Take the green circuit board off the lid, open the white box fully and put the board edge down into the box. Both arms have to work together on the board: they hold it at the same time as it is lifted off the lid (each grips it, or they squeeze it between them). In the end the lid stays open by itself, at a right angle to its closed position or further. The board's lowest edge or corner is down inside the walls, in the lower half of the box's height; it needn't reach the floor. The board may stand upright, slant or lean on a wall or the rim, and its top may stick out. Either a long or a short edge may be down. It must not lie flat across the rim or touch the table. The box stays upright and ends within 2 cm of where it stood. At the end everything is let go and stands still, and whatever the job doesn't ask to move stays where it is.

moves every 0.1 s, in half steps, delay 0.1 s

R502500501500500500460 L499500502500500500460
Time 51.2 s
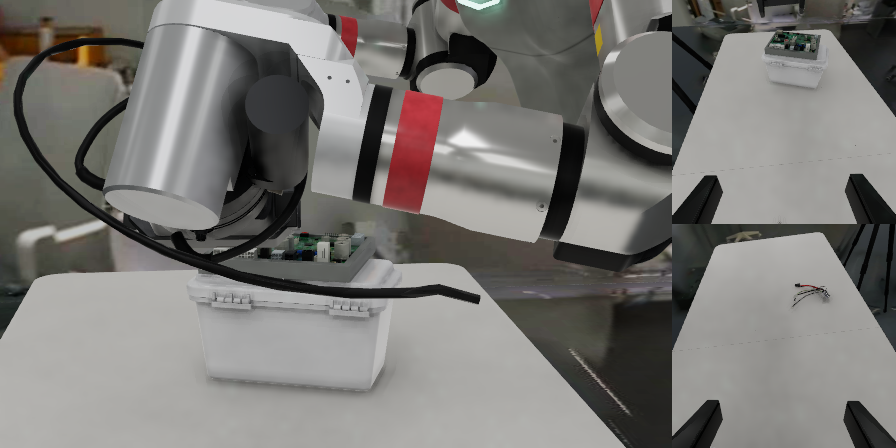C512 R474548557505559419400507499086e535517615 L476546464501536593600500499086e540521406

R502502504498502499460 L499500502500502500460
R510506518494510494465e523476523 L494504513504506498460e480482487
R518510531489518488484e539468528 L489506521508510495474e465478487
R534524558484530477494 L479512536513520492487
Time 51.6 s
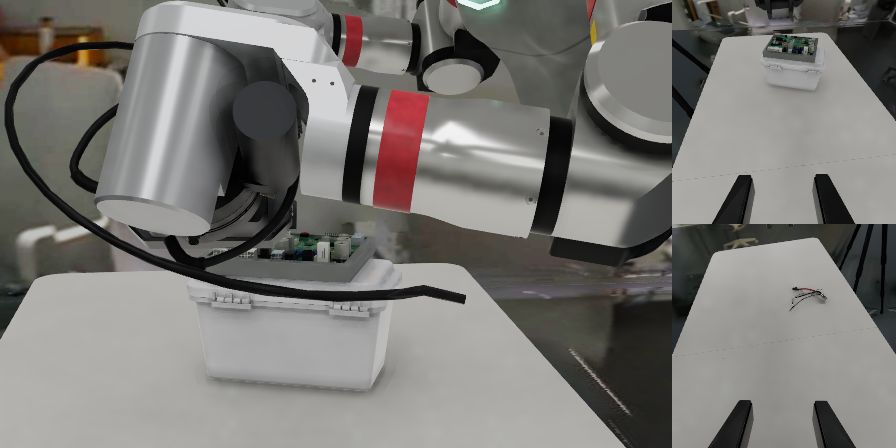C512 R475548559502556417401509503040e538515617 L475546466504534594600499496036e536520406

R542530575475540472500 L469512551521528490500
R550534588471548467500 L461514570527534489500
R553536594470552466500e576470504 L461520575524538485500
R554536597470554466500e564464508 L471522581518532488500
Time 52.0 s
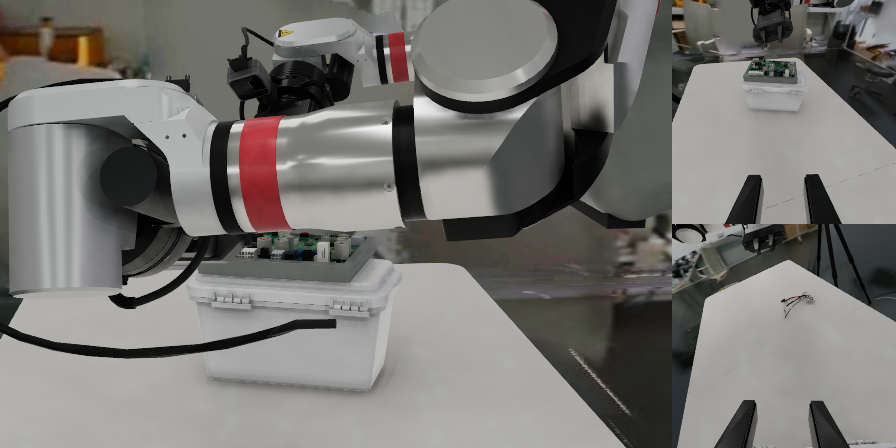C512 R484553575486540409409532528037e553513617 L469549477526516595597494475028e516515412

R558540598470552461500 L473528585513528492500e364430605
R557538595469552463500 L492530600504518498500e411462592
R554536597470552466500 L503536609495510504500e452486566
R551536593470552466500e511490502 L527530608490500505500
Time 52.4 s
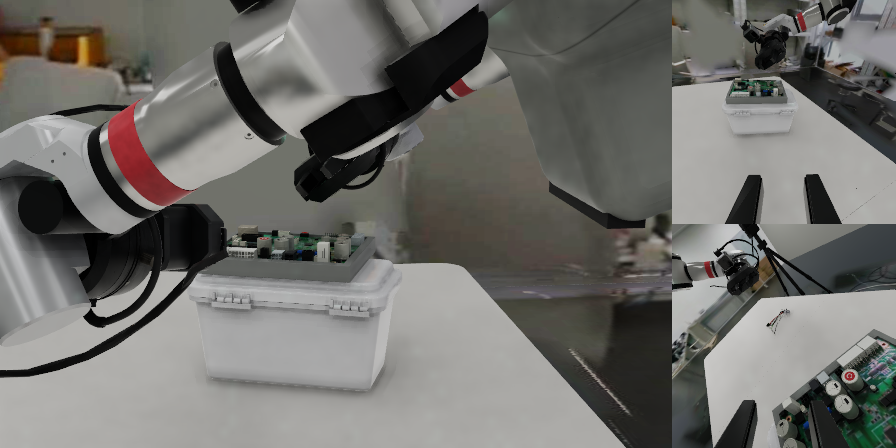C512 R495561594460527412437561547037e562509616 L467554495539507592592493461028e496506425

R551538591468552465500e493472522 L543524602491492506500
R554548574471552464500 L550522602491492506500
R554556559472550463500 L550522602491492506500
R546556535471548467500e518518480 L549522604491494506500
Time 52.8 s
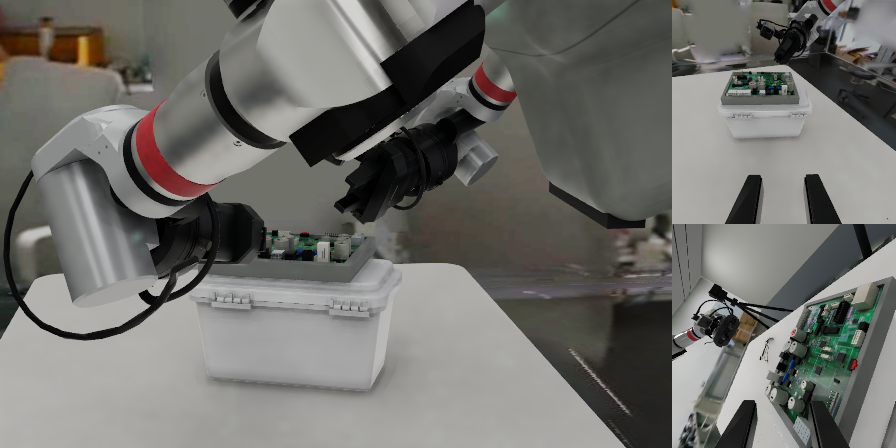C512 R505569612434521428474584548037e564508617 L474559518533516593594495467028e496507426

R542556520474544471500 L550524607492494505500
R533546507481534478500 L549522608491492506500
R524532504487524484500 L548520606491492506500
R511516502494514491500 L549520604493494507500e488514562
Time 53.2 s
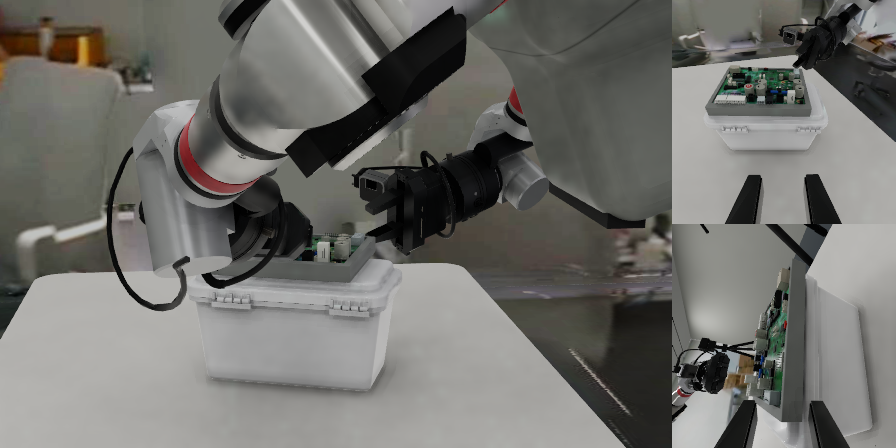C512 R512578616420524445503593536037e568511612 L483565540526524594597497475028e495510434

R506508499498506496500 L548520606490494508500e488510573
L544516593491494506500
L539512583496496507500
L528514556495498504500
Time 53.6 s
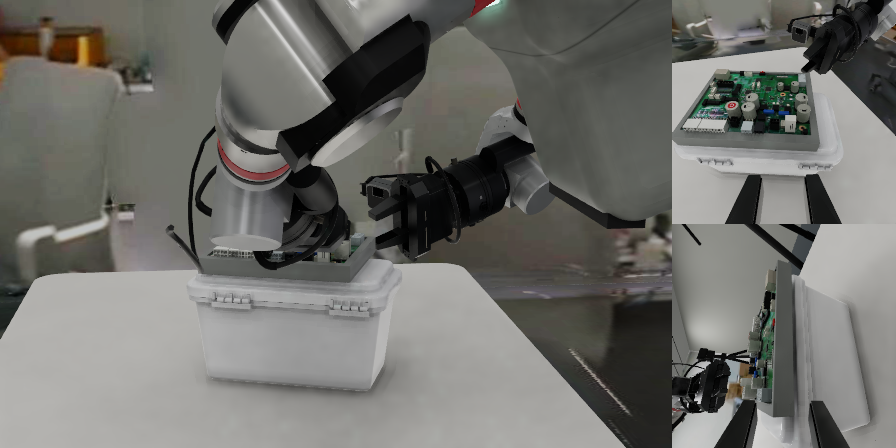C512 R513580616418526448508594534037e570511611 L491569560519531593598499481028e492511447

L518508538495498504500
L505504518
L505502508
hold
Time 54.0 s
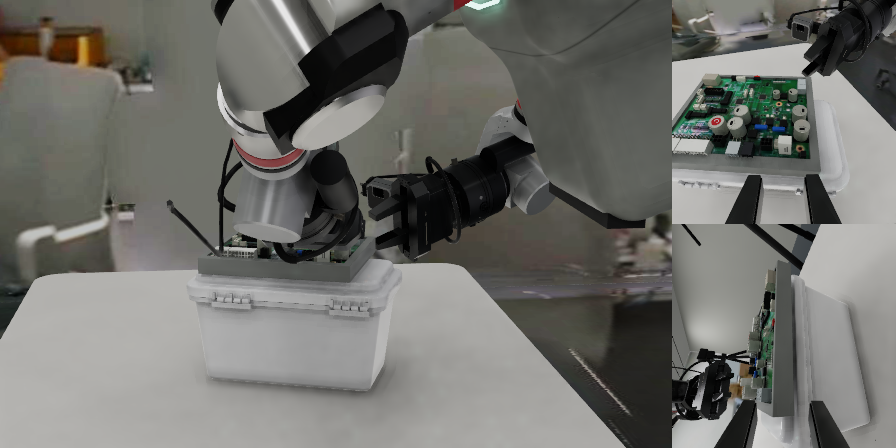C512 R513580616418526448508594534037e570511611 L495570567517534593598501482028e491510455

hold
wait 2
R495500497 L503502507
R489502495 L504504512
R477506487 L507510526
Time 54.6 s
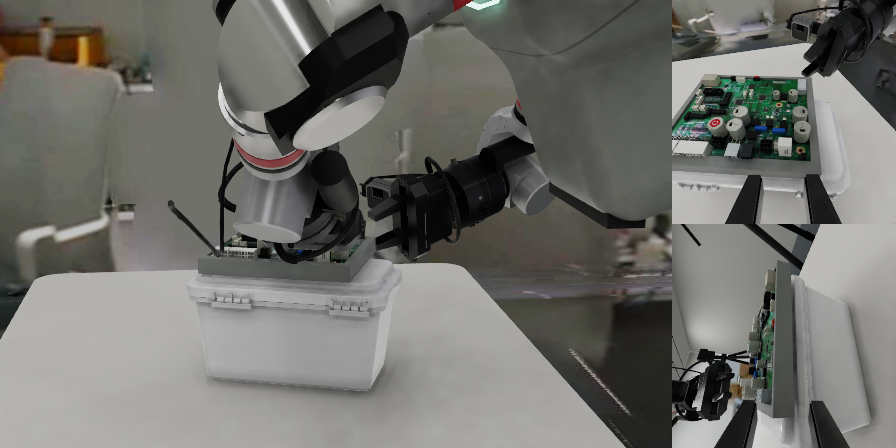C512 R512580615418526448508594534037e570511611 L495571568517534593598501482028e491510457

R467508481 L508516539
R468506479 L511514538
R474508481 L508510532
R476508482 L506510528
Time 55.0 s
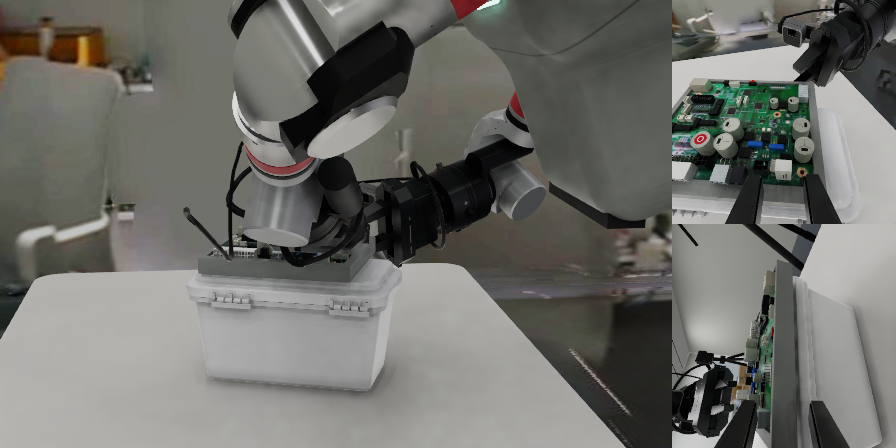C512 R507582612418526449508594534037e570512611 L496574575516534593598501482028e493512463

R476508482 L506508528
R483504486 L504506519
R489502491 L502504511
R496502495500498500464 L501502503500500500471
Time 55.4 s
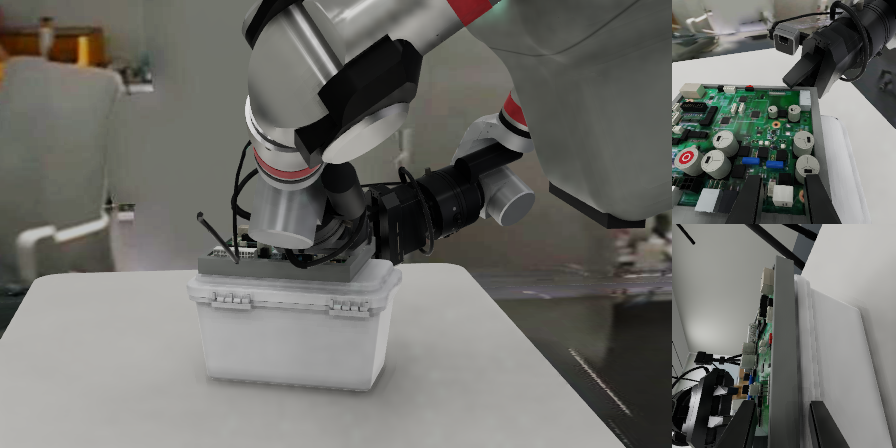C512 R503583610418525449508594534037e569512610 L497575579517534593598501482028e496514468

R499502497500498500464 L502500501500500500471
R499500497500498500479 L500500500500500500485
R499500497500500500479 L500500500500500500487
R499500497500500500479 L500498500500500500486
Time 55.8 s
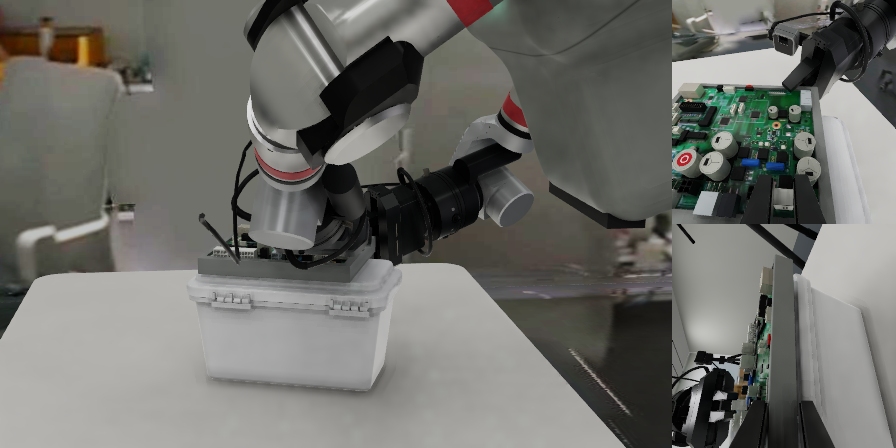C512 R503583610418525448508594534023e569513610 L497575579516534593598501482014e496514468

L500500500500500500486
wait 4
R501498498 L502496501
R501494498 L502494501
R502480497 L504480498
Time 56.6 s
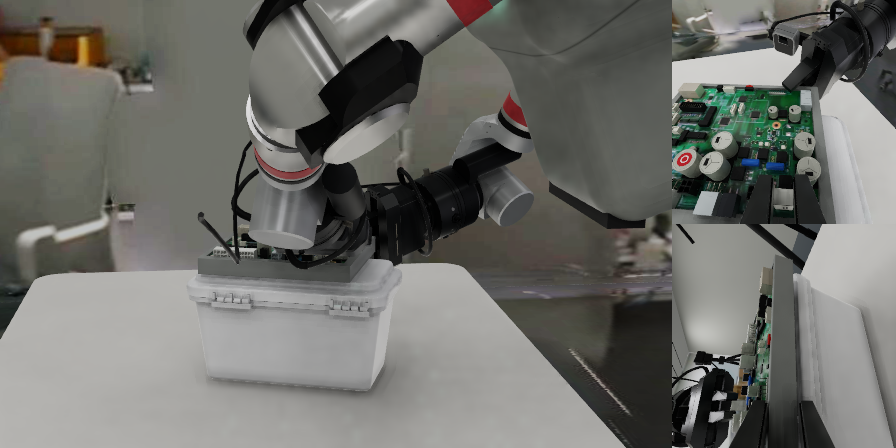C512 R503583609418526448508594534023e570512610 L497575579516534593598501482014e495514468

R505468496 L507468497
R505464484 L506462487
R506464473 L505462474
R505464460 L505464463
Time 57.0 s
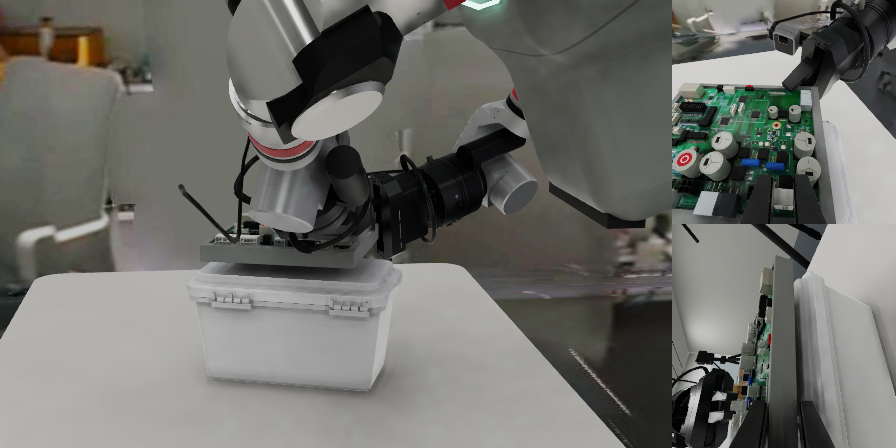C512 R504577607418526448508594534023e575507611 L498570577516534593598501482014e491508465

R505466453 L505466456
R505470453 L506468454
R505470456 L505470456
R503480471 L503480473
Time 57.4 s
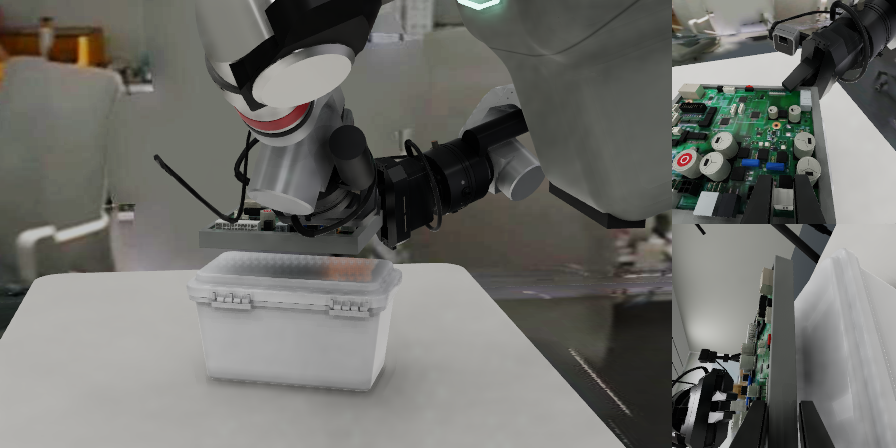C512 R504571597418526448508594534023e582500609 L499564567516534593598501482014e486502457

R502488487 L502488487
R499494494 L501494496
R499496497
hold
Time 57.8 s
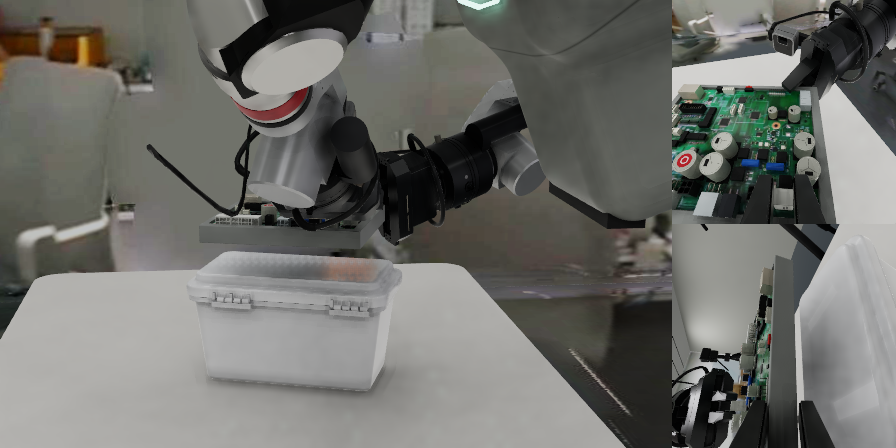C512 R505569595418526448508594534023e584498608 L499562564517534593598501482014e485499454

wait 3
L499498502502500501515
L499498502501500498515
L500498500501500498511
L499504497
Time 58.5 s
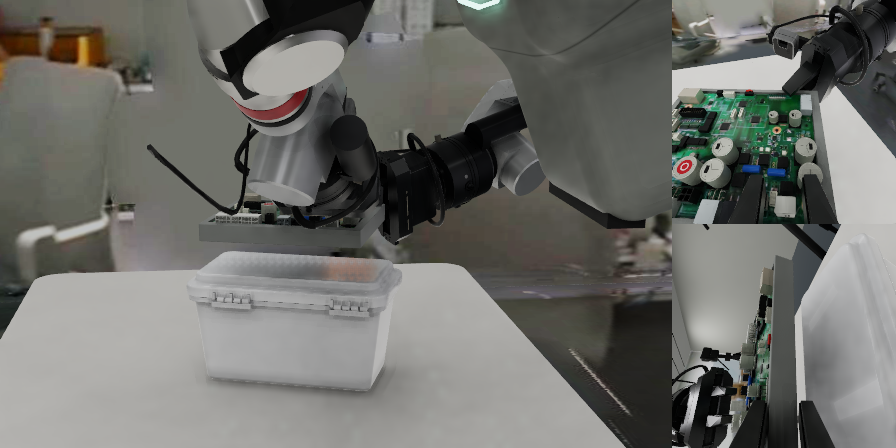C512 R505569594418525448508594534023e585498608 L499561565517533593598501482026e485499453

hold
hold
hold
R499500502 L498498496
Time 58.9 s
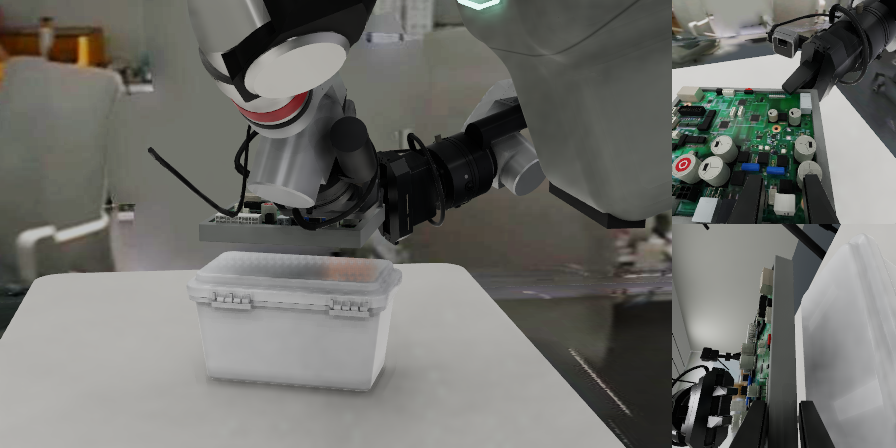C512 R505569594418525448508594534023e585498608 L499561565517533593598501482027e485500453

R498500499 L497496493
R490498489 L492484476
R485498478 L486474460499500502500
R480496465 L481476449490498508523
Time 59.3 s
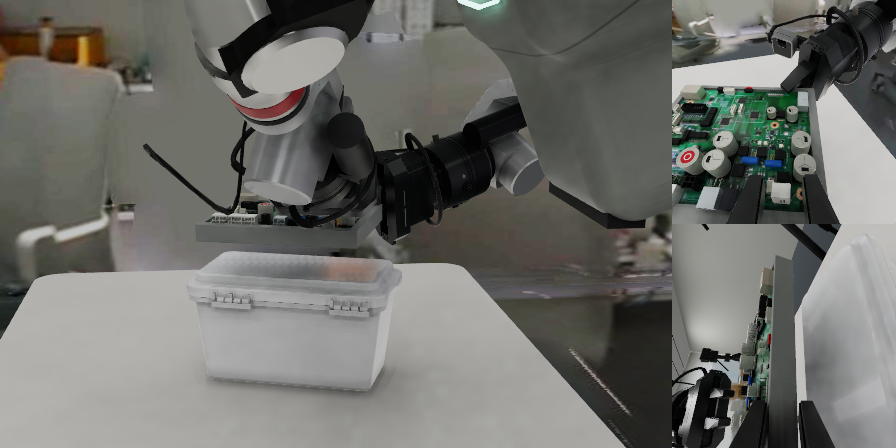C512 R503569593418526448508594534023e585498608 L498559561517533593598501482027e484496451

R476496456 L485480447481498511523
R472494451 L490486450472496517512
R471494450 L492492454467496521500
R470494451 L499496458466498523500
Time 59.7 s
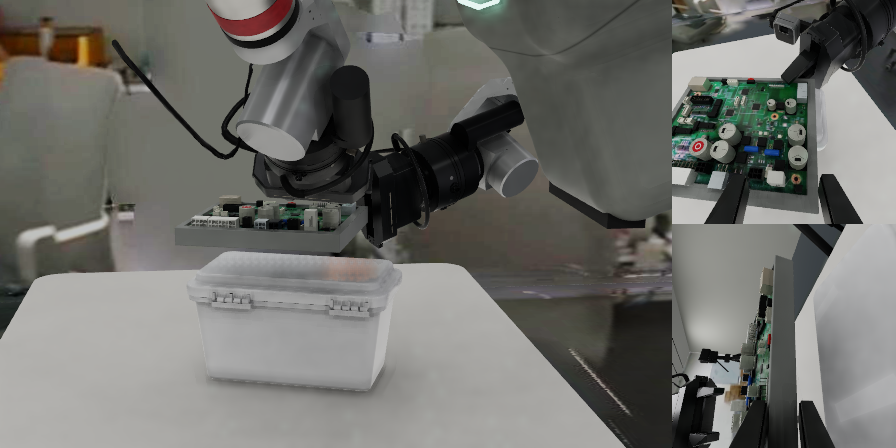C512 R498568585418526449508594534023e585499607 L495556551509548587599507485049e480476452

R471494453 L496496459465496525500
R479494460 L503496466467496521500
R481494466 L506496476470494516500
R489498481 L506498487481498511500
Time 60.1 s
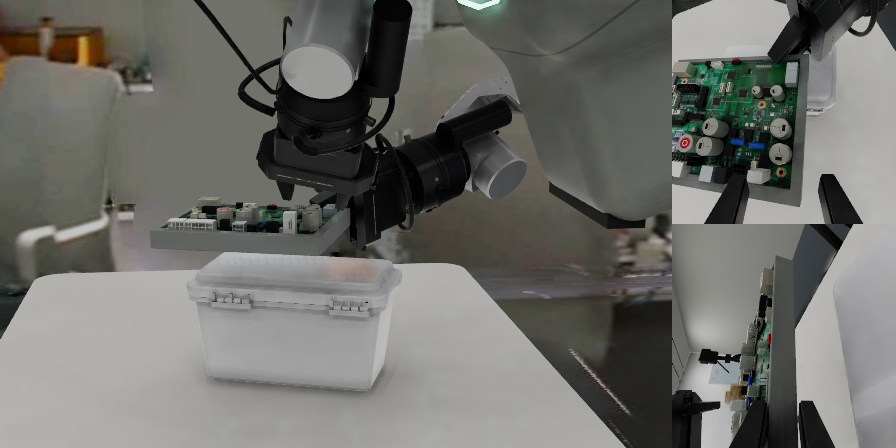C512 R493567576418526449508594534023e585501606 L494555543497569573597519486049e482457464

R495498490 L503498495491500506500
R499500494 Le498504496
R498500496 Le495508490
hold
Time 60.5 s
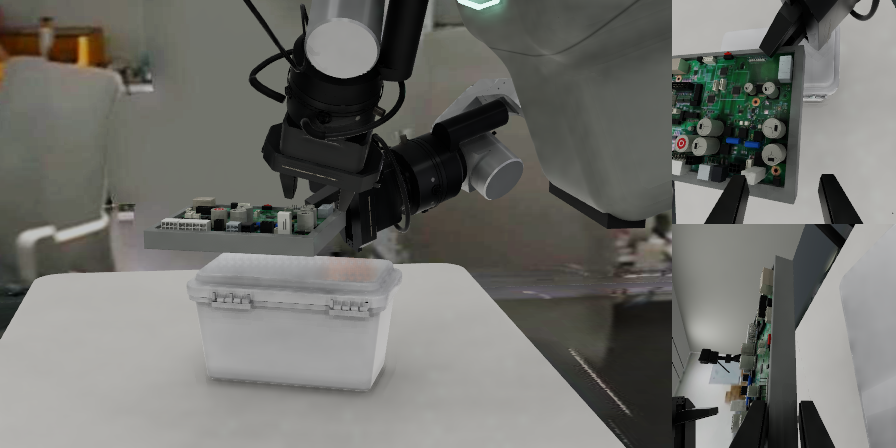C512 R492567575418526448508594534023e585502605 L495555542494573568596522485049e484453469

hold
hold
hold
hold
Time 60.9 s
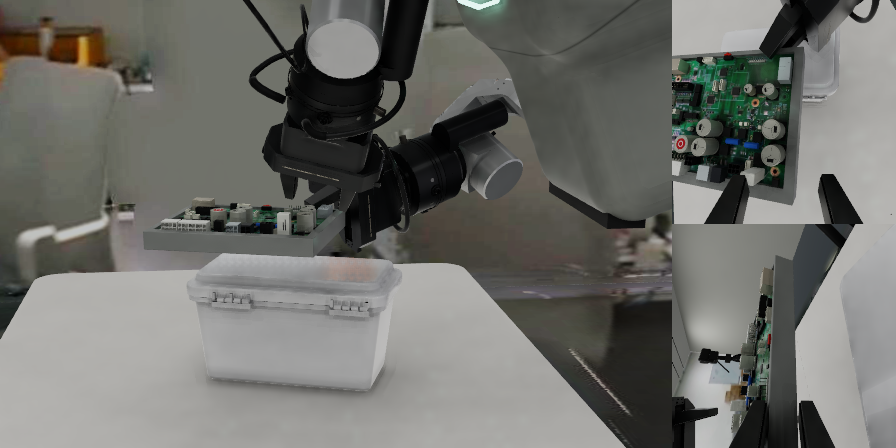C512 R492567575418526448508594534023e585502605 L495555542494573568597522486049e484453469

hold
hold
L499502504498502503500
L498506511497504505500
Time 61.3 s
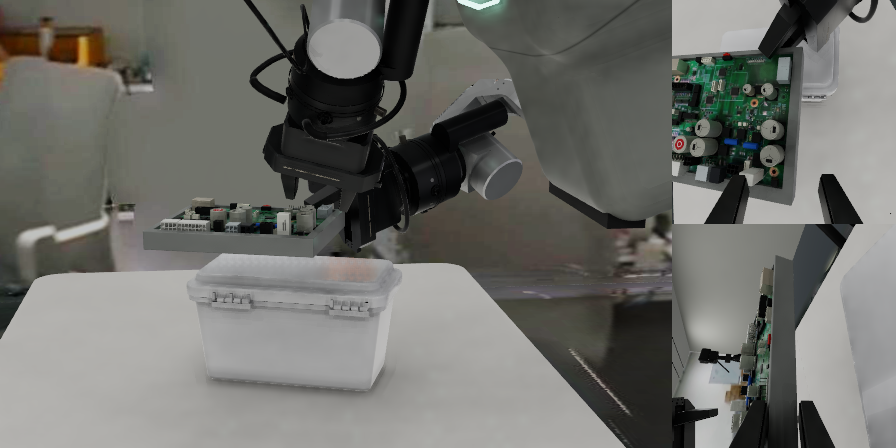C512 R492567575418526448508594534023e585502605 L495555542494573568596522485049e484453469

L496514521493504507500
L494522524492504509500e504518534
L495522526496504507500e498530518
L497522522
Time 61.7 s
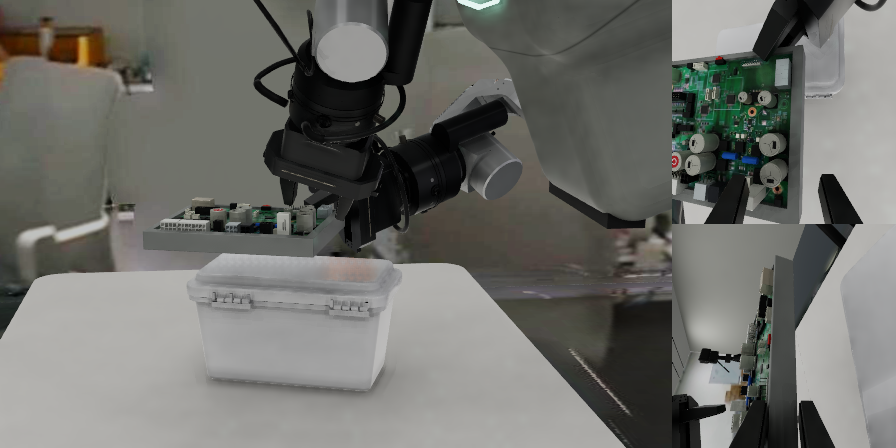C512 R492567574418526448508594534023e585502605 L494558546492576564595526481049e485455475

L499522521
L498520518
L500516512e490536489
L498510506e487536480
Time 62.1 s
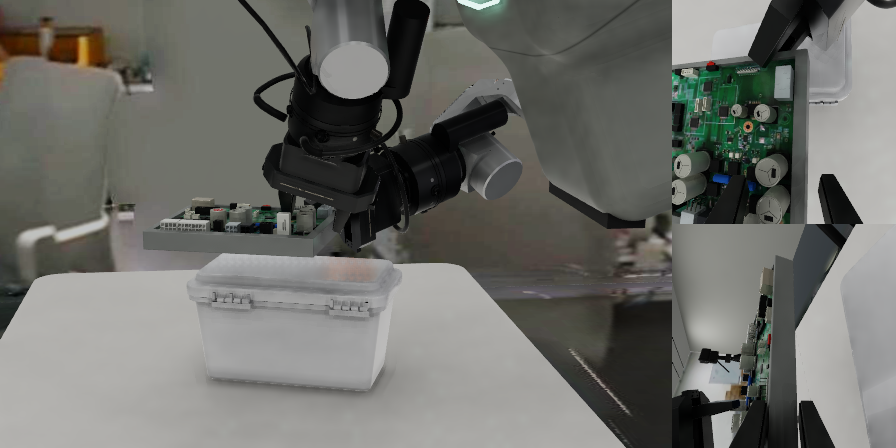C512 R492567574418526448508594534023e585502605 L494562549492576564594527481049e484460477

L499504504502498497460
L498500503501498498460
L499500502500500500465
L500500500500500500466
